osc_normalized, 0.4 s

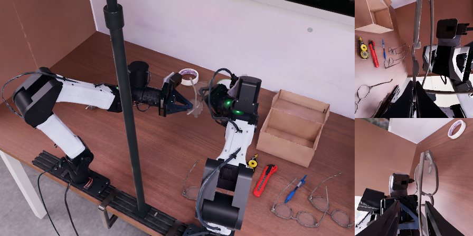R 301 -46 301, 40 87 -28, 24 -39 -89, 34. L 267 -11 264, 26 -96 -11, -18 -16 97, 4. Camera -430 -374 1021, 60 35 -72, 50 -87 0

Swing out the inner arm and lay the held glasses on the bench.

[0.000, 0.014, -0.063, -0.017, 0.034, 0.004, 1.00, 0.000, 0.001, 0.003, 0.000, 0.000, 0.000, 1.00]
